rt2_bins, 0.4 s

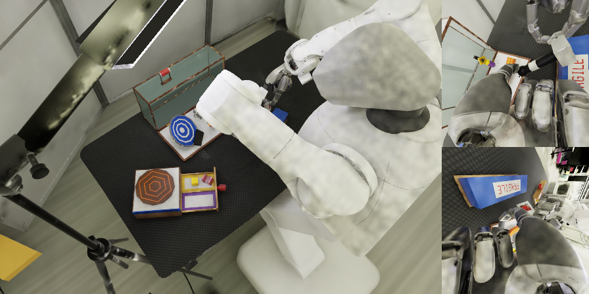R 414 -90 104, -44 57 -70, -78 14 61, 20, tips -38 -83 197, -37 -111 197, -18 -77 99, 1 -78 93, 19 -85 82. L 454 -2 99, 47 -73 -49, -56 18 -81, 22, tips -45 83 195, -44 113 196, -21 74 101, -1 77 95, 18 83 84. Camera -48 557 1043, 40 -33 -86, -64 -76 0

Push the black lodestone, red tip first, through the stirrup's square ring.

0 131 131 126 128 128 128 255 128 128 128 128 128 128 128 128 128 128 128 128 128 128 128 125 125 130 128 128 128 255 128 128 128 128 128 128 128 128 128 128 128 128 128 128 128
